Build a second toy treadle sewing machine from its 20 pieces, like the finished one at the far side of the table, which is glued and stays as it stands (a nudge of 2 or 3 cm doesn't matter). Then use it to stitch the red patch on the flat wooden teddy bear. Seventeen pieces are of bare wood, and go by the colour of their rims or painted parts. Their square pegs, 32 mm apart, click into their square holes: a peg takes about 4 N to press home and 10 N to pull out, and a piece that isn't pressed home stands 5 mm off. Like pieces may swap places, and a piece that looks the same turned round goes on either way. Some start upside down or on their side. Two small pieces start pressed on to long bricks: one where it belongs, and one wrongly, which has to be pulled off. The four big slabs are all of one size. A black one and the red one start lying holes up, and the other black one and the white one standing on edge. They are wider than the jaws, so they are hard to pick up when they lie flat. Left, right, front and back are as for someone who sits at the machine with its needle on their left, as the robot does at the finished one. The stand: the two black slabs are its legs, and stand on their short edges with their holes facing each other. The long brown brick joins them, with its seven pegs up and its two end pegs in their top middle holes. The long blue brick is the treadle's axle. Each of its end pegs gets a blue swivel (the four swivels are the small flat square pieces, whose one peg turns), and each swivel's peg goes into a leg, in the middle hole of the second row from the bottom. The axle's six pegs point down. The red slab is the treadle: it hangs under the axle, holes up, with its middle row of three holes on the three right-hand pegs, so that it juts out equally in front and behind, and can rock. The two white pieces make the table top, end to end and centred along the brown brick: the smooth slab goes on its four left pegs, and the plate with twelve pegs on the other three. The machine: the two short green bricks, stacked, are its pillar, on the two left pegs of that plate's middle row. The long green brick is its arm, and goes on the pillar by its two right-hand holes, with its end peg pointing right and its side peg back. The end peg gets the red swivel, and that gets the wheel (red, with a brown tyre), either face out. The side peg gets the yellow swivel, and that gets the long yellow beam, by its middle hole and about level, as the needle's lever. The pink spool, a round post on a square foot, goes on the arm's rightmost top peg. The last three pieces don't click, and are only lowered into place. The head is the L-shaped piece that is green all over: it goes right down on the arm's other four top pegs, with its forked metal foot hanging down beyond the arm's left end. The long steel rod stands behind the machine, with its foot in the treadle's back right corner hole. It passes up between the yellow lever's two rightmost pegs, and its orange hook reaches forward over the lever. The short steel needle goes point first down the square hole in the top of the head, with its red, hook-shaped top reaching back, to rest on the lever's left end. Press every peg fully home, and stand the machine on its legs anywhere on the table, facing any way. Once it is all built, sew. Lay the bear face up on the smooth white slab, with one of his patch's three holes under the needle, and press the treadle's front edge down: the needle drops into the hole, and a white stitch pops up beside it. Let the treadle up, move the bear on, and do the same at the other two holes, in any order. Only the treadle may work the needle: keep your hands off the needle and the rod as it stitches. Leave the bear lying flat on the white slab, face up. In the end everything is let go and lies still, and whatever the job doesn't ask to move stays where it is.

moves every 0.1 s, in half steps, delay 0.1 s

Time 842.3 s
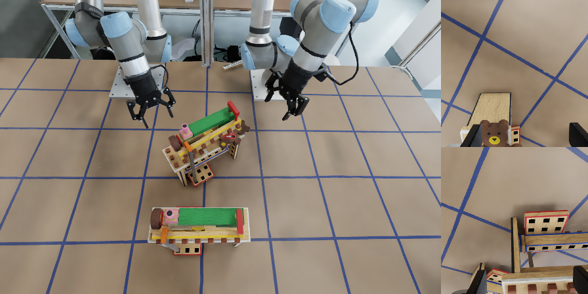C560 R455649357525589461585499552088 L552635362479597486553500415088

R488478498
R488480498
R490482498
R490484498
R492484498
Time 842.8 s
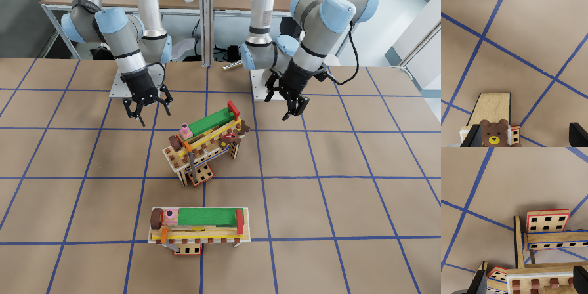C560 R453646356525589461585499552088 L552635362479597486553500415088

R492486498
R494486498
R494486498
R494488498
R494488498
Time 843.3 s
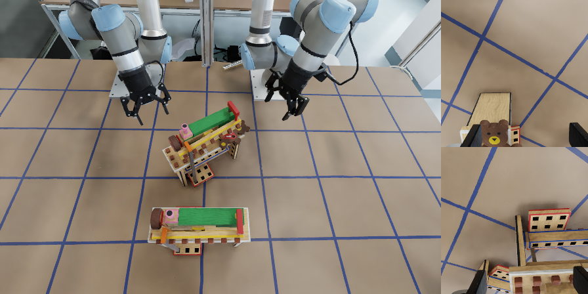C560 R452644356525589461585499552088 L552635362479597486553500415088

R496490498
R496490498
R496490498
R496488498
R496488500
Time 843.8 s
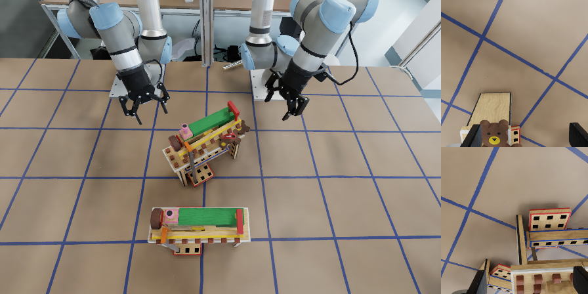C560 R451644356525589461585499552088 L552635362479597486553500415088

R496488500
R496488500
R496490498
R496492498
R498494498
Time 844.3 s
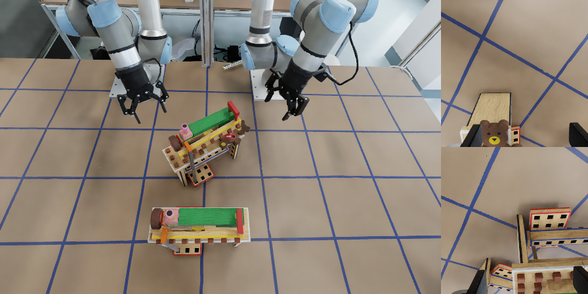C560 R450643356525589461585499552088 L552635362479597486553500415088

R498496498
R500496498
R500496498
R500496498
hold
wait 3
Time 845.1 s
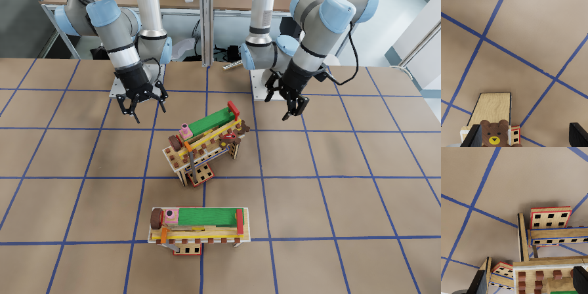C560 R450642356525588460585499552088 L552635362479597486553500415088

hold
hold
hold
hold
hold
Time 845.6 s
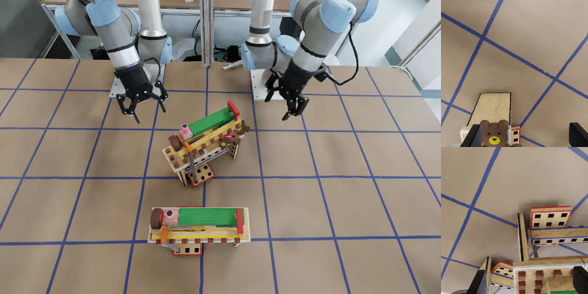C560 R450642356525588460585499552088 L552635362479597486553500415088

hold
hold
hold
hold
hold
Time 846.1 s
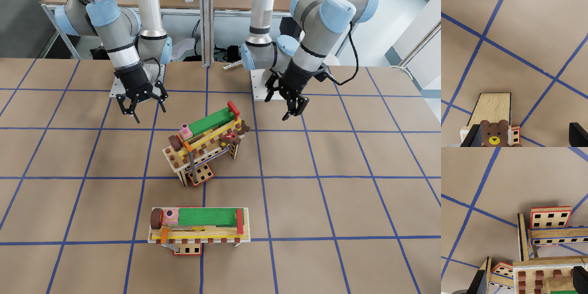C560 R450642356525588460585499552088 L552635362479597486553500415088

done
